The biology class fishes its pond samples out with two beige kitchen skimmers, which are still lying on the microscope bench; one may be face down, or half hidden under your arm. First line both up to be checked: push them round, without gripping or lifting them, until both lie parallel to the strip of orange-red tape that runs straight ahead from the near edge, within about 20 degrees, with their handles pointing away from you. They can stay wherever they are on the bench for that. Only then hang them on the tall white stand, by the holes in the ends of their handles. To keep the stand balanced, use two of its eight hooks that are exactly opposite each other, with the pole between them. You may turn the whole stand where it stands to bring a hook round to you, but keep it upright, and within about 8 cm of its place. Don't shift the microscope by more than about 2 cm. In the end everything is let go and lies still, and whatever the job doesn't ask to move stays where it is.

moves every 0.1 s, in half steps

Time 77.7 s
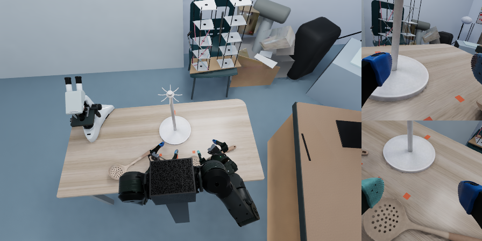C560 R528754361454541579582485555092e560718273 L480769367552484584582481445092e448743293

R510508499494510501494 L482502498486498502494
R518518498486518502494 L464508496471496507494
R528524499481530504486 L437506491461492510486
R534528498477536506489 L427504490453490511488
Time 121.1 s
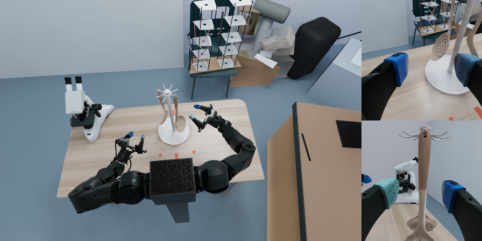C560 R509717394414467538541498591055e567708332 L441735370533516593594496467054e401703285

done
